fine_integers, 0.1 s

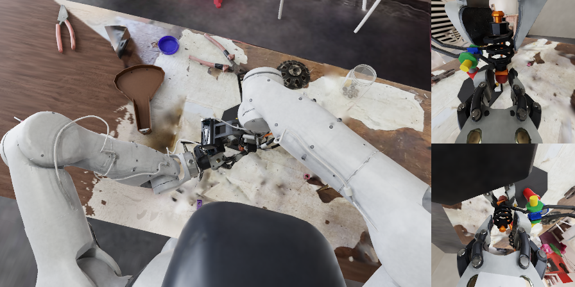R 411 -5 201, 4 3 -100, 97 23 5, 42. L 412 0 136, 55 -84 -2, -84 -55 -5, 27. Camera 159 27 868, 31 7 -95, 22 -98 0
41113,-547,20104,19372,24497,719,4194,41200,-48,13627,16332,-9401,16406,2748

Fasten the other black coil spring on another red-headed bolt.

40933,-334,20044,19398,24554,659,0,41200,-44,13621,16314,-9397,16405,0
